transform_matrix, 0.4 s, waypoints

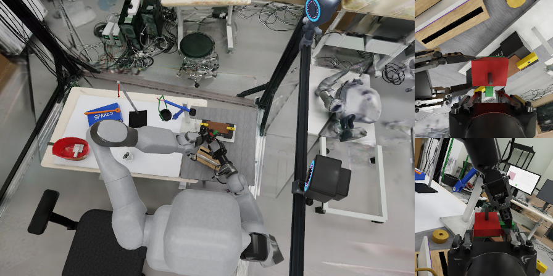R 487 -30 149, 83 51 -23, 56 -72 41, 52. L 530 -45 175, 53 -47 -70, 73 67 11, 26. Camera 62 -32 1294, 36 2 -93, 10 -99 1
right matrix: -0.047 0.557 0.829 0.487 0.467 -0.722 0.511 -0.030 0.883 0.411 -0.226 0.149; gripper: 0.052
left matrix: -0.420 0.734 0.534 0.530 0.574 0.671 -0.470 -0.045 -0.703 0.109 -0.703 0.175; gripper: 0.026

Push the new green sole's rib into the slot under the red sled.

right matrix: -0.048 0.560 0.827 0.486 0.465 -0.720 0.515 -0.028 0.884 0.409 -0.226 0.149; gripper: 0.010
left matrix: -0.631 0.568 0.528 0.512 0.334 0.813 -0.476 -0.014 -0.700 -0.124 -0.703 0.208; gripper: 0.027
